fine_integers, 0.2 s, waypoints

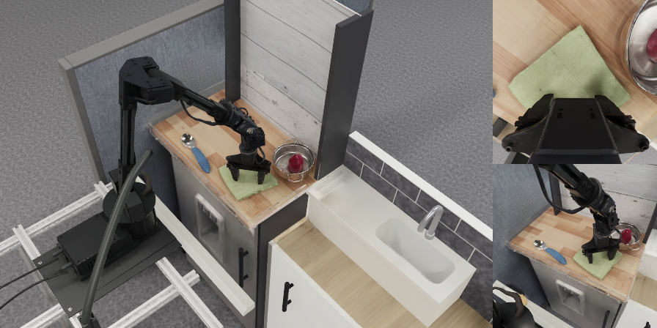R 269 -54 19, 3 0 -100, 63 -78 2, 50. Camera -241 -662 929, 43 52 -74, 77 -64 0
26850,-5375,1924,29491,10381,452,5037

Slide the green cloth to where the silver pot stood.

27380,-5652,3035,29569,10404,289,5046
